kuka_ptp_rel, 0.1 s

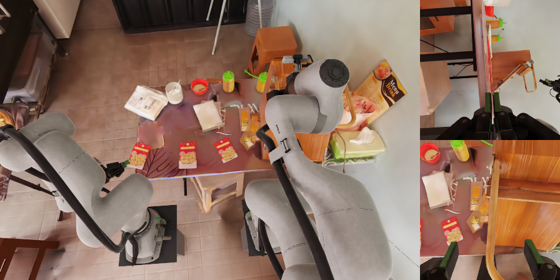R joints -4 -64 -7 -160 -2 125 -6, 344 -325 410, 49 1 -87, 1 -100 0, 86. L joints 44 55 16 -126 -66 78 97, 307 385 8, 49 -87 0, 0 0 100, 2. Camera -182 -32 1103, 47 -1 -88, -7 -100 -2

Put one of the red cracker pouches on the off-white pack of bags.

L: PTP_REL {A1 0.92, A2 0.07, A3 -0.14, A4 -2.10, A5 -1.91, A6 0.46, A7 1.78}
L: GRIP(0.0)
